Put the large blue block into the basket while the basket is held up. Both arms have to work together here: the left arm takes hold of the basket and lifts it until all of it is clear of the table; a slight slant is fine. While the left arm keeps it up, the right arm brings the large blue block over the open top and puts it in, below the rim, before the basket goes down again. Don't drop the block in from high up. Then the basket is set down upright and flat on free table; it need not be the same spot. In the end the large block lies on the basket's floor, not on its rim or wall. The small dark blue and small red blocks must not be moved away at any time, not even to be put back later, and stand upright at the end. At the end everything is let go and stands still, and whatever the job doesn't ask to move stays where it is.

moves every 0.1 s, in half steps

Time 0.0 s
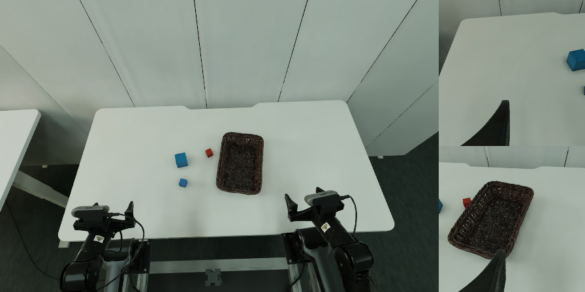C560 R561678311479553582597505522100 L412676305494552585600508502100

R491502512494496502500
R483506523486490505500
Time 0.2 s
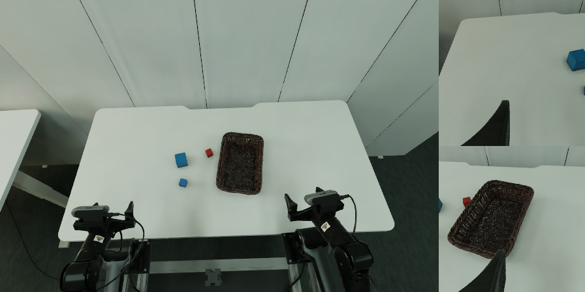C560 R560678311478554581597505523100 L412676305494552585600508502100

R456516550470480507500
R433522571460474508500
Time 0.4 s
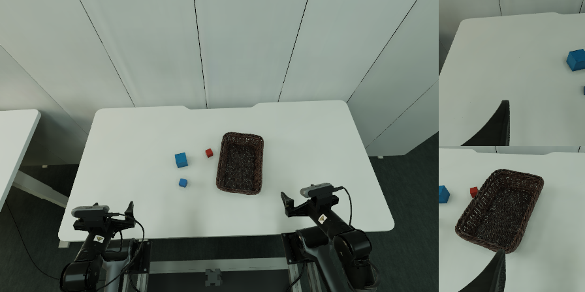C560 R557681315473563573596510528100 L412676305494552585600508502100

R414524582458474504500
R427512559474482505500
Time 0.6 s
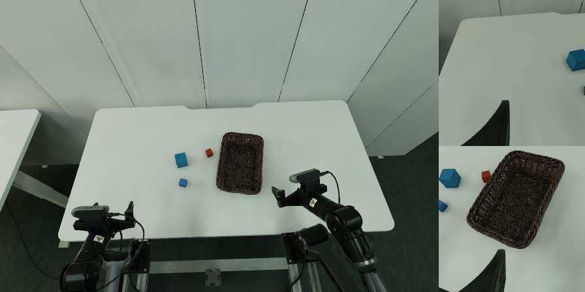C560 R549684320466571561593515534100 L412676305494552585600508502100

R415514562474486501500
R397522569474490493500
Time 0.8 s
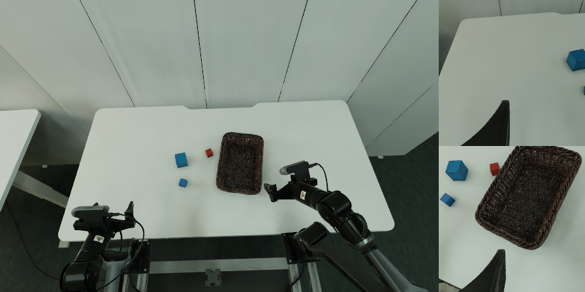C560 R543686325464577553592517536100 L412676305494552585600508502100

R372532578472488489500
R356536576478492489500
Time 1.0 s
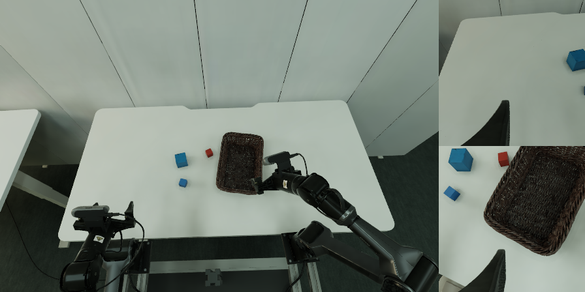C560 R533689331466583544591517538100 L412676305494552585600508502100

R353538574485496487500
R349542567492498490480
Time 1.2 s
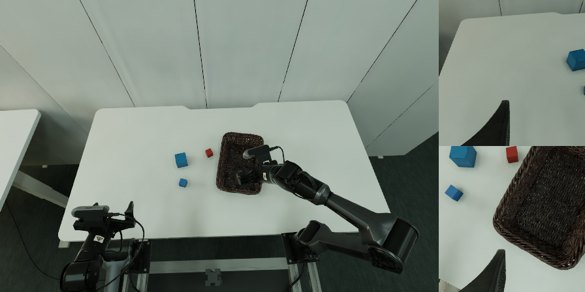C560 R521694337470587539591515538095 L412676305494552585600508502100

R349546563496500490480
R349548559502502492490
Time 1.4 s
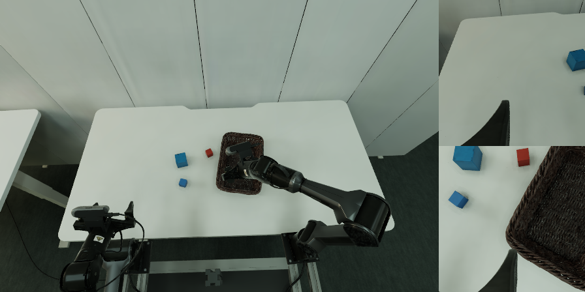C560 R508698342473589538592512537081 L412676305494552585600508502100

R349552557504504492500
R351556557508506492500
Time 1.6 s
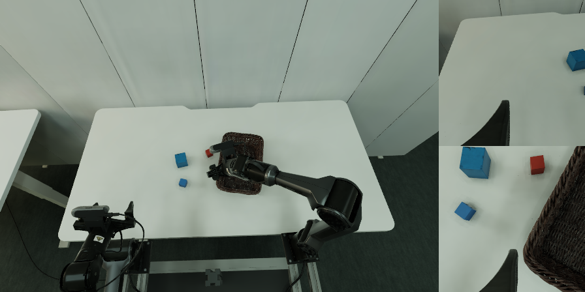C560 R496703346477589539593509536080 L412676305494552585600508502100

R351558557510506494500
R355564558514508495500
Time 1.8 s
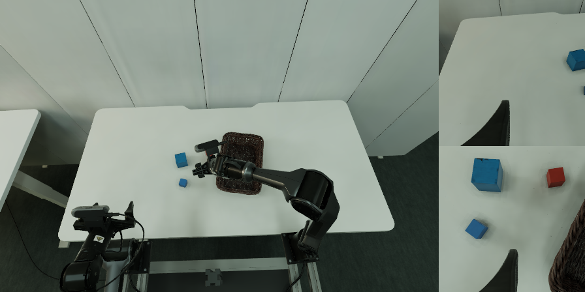C560 R483709352478588542594506535080 L412676305494552585600508502100

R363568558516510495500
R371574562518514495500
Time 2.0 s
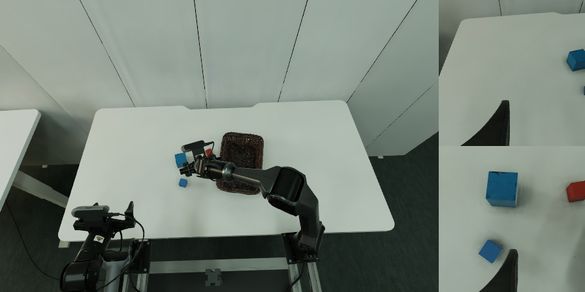C560 R471715357481587546594504533080 L412676305494552585600508502100

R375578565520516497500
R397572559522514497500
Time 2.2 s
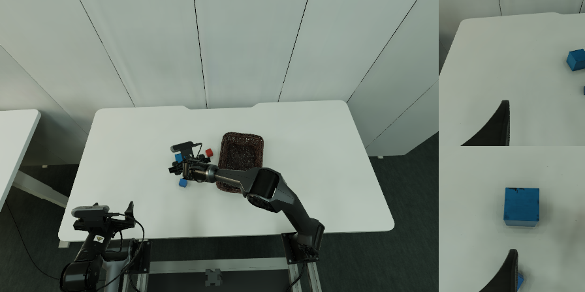C560 R461723362483584551596502529080 L412676305494552585600508502100

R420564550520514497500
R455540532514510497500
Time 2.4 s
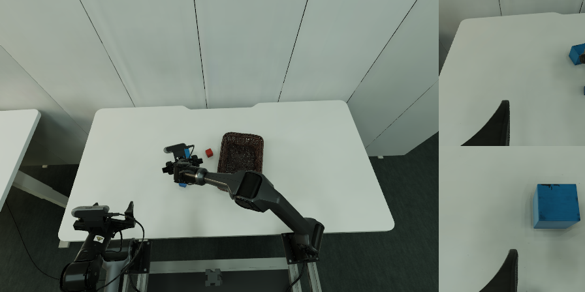C560 R454729366485582556597500526080 L412676305494552585600508502100

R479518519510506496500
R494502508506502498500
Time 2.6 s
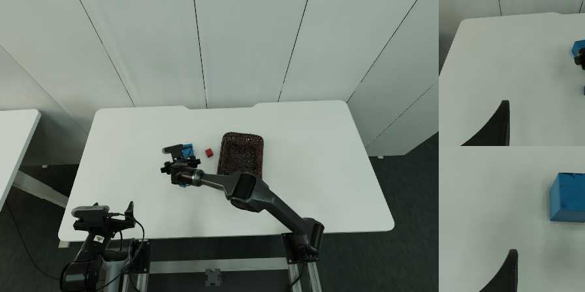C560 R453731367486581557597499524080 L412676305494552585600508502100

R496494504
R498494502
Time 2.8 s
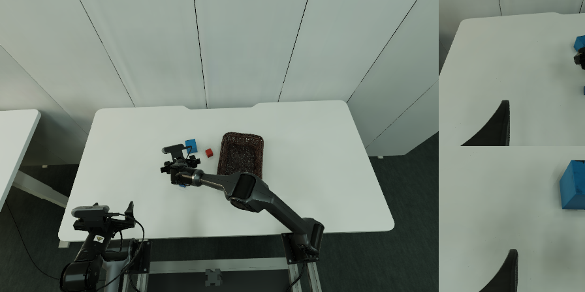C560 R453730368486580558597499524080 L412676305494552585600508502100

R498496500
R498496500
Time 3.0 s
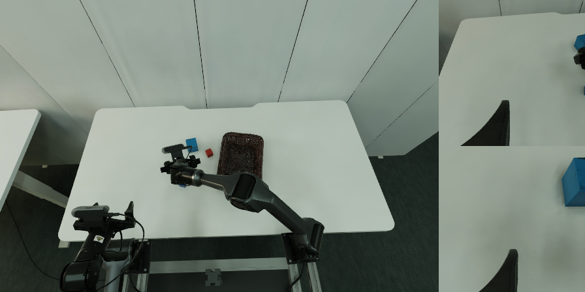C560 R453730368486580558597499524080 L412676305494552585600508502100

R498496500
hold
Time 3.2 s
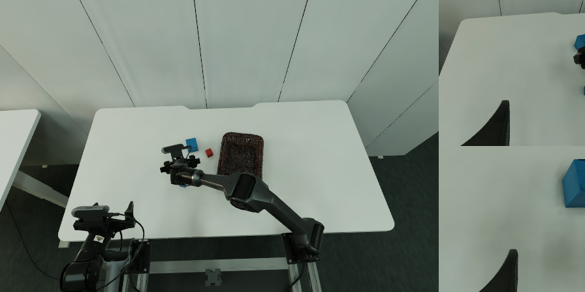C560 R452730368486580558597499525080 L412676305494552585600508502100

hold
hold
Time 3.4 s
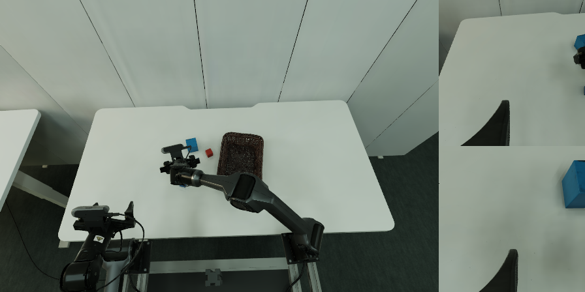C560 R452730368486580559597499525080 L412676305494552585600508502100

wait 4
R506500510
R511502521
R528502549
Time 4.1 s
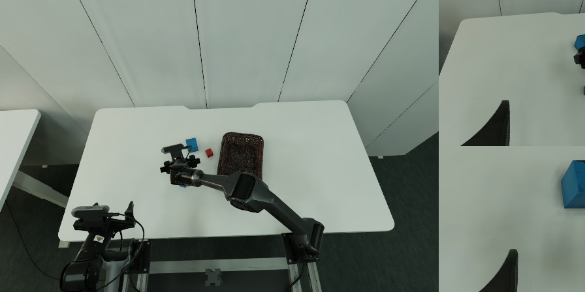C560 R453730369487580559597498524080 L412676305494552585600508502100

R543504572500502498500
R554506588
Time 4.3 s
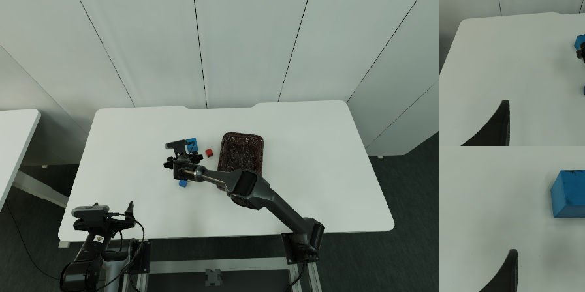C560 R457730375489580559597497523080 L412676305494552585600508502100

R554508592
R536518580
